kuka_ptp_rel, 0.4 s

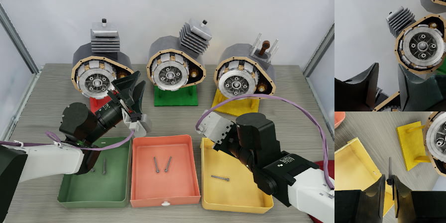R joints 27 76 43 -2 8 -44, 358 -175 138, 79 24 -57, 60 -49 63, 9. L joints -21 105 46 74 30 66, 450 79 247, 61 -76 23, -9 -35 -93, 31. Camera 4 0 709, 60 1 -80, 2 -100 0

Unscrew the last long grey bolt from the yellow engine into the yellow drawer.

R: PTP_REL {A1 -5.94, A2 -0.65, A3 -2.39, A4 -1.58, A5 -13.87, A6 9.11}
R: GRIP(0.0)
L: GRIP(31.5)
